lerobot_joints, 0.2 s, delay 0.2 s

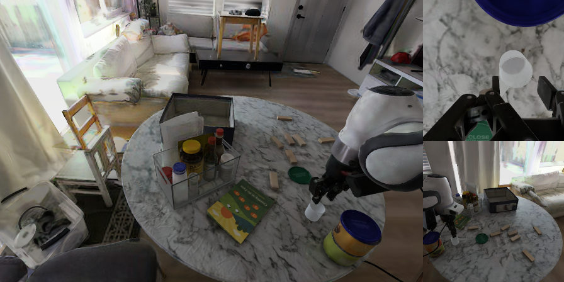R joints -4 4 -4 -146 -1 150 16, 450 -64 90, -1 -1 -100, 40 92 -1, 49. Camera 380 451 578, 59 -51 -62, -61 -79 7
{"j1.pos": -4.1, "j2.pos": 3.5, "j3.pos": -3.7, "j4.pos": -145.6, "j5.pos": -0.5, "j6.pos": 149.7, "j7.pos": 15.7, "grip.pos": 56}

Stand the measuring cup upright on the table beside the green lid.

{"j1.pos": -4.0, "j2.pos": 8.0, "j3.pos": -3.4, "j4.pos": -147.9, "j5.pos": 1.4, "j6.pos": 156.7, "j7.pos": 20.8, "grip.pos": 85}
